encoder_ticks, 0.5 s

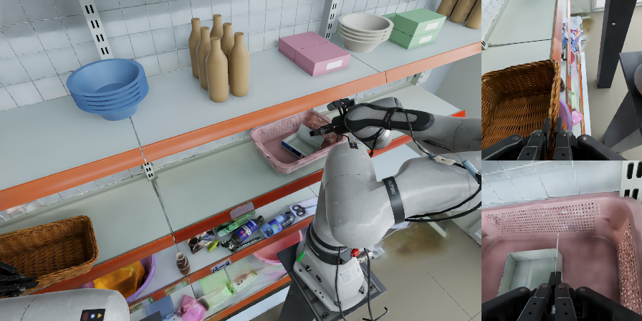R joints 54 -68 -115 -137 -38 159 -47, 443 -600 67, 64 37 -68, 24 -93 -28, 3. L joints -20 -68 90 -158 36 110 111, 230 430 140, 13 -67 -73, -99 -3 -15, 11. Camera -223 75 839, 62 -31 -72, -44 -90 0
2661,1270,742,489,1610,3851,1517,3,1826,1276,3072,249,2457,3297,3316,11

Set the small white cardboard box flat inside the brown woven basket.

2576,1245,813,468,1633,3810,1507,0,1935,1286,2879,201,2408,3157,3242,0
